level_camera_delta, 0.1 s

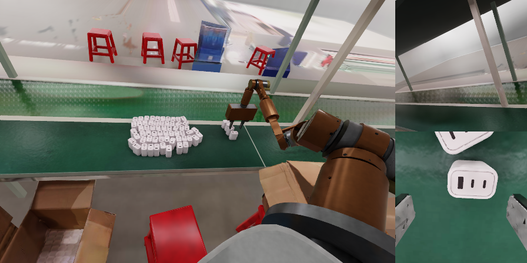R 330 686 843, 0 100 1, 98 0 19, 56. L -722 280 117, -60 -24 76, 68 34 65, 84. Base. Head -40 45. Camera 787, 10 66 74, 99 -15 0

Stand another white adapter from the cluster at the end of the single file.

R474484485500487500499 L500500500500500500500
